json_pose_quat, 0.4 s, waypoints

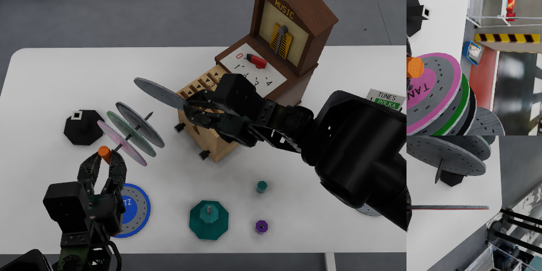R 504 27 242, 50 69 -52, 86 -44 25, 4. L 412 187 208, 93 6 -37, 9 -99 6, 20. Camera 139 -4 858, 44 1 -90, 0 -100 -1
{"right": {"position": [0.504, 0.027, 0.242], "rotation": [0.155, -0.708, -0.508, -0.465], "gripper": 0.004}, "left": {"position": [0.412, 0.187, 0.208], "rotation": [0.002, -0.827, -0.054, -0.560], "gripper": 0.020}}

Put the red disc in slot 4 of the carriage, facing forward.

{"right": {"position": [0.528, -0.002, 0.277], "rotation": [0.079, -0.578, -0.676, -0.450], "gripper": 0.000}, "left": {"gripper": 0.000}}
